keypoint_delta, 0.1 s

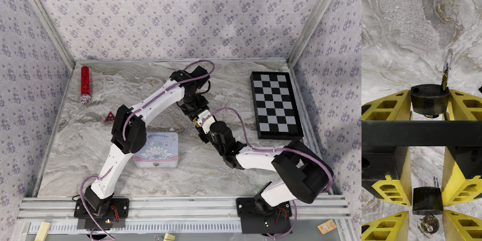R 87 850 496, -35 39 85, 83 -30 48, 30. L 74 853 525, 34 94 -1, 82 -29 49, 31. Camera 952, -1 86 51, 100 1 0

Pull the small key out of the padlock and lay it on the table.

R500502499508498503489505493 L500500500474509485526491515
